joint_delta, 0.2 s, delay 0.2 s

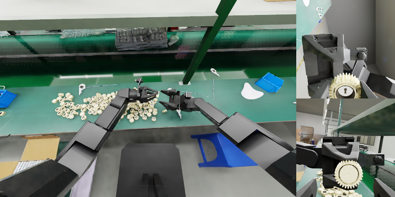R joints -20 28 44 -73 -5 45 -55, 474 -50 215, 12 93 35, 98 -18 13, 59. L joints 13 -13 -28 80 108 -13 -65, 483 -18 224, 1 -100 8, -14 8 99, 30. Torso joints 22. Base. Camera 218 24 641, 50 0 -87, 0 -100 0

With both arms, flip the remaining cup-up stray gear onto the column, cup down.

R496499499500500500500501 L500500500500500500500493
